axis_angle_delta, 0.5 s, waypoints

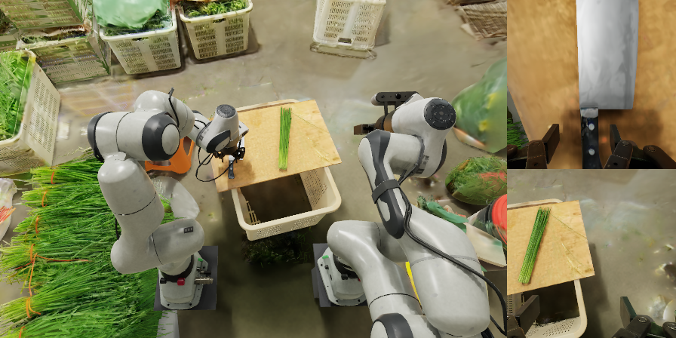R 350 -360 407, 48 -2 -88, 0 -100 3, 88. L 458 134 36, -1 2 -100, -5 -100 -2, 59. Camera -197 45 1205, 46 -1 -89, -2 -100 0

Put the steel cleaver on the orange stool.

left position: 0.3 -0.7 -1.7; rotation: -0.86 -0.35 0.37 1.3
